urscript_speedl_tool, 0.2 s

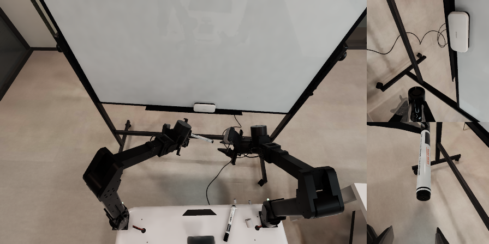R 160 815 424, -79 52 32, 38 2 92, 40. L 1 809 489, 28 70 65, 27 -71 65, 15. Camera 919, -2 82 57, 100 2 0

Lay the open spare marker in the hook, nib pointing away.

speedl(in_tool([0.000, 0.002, -0.002, 0.00, 0.00, 0.00]), a=5) # right
rq_move(136) # right
speedl(in_tool([-0.002, -0.001, 0.001, 0.00, 0.00, 0.00]), a=5) # left
rq_move(255) # left
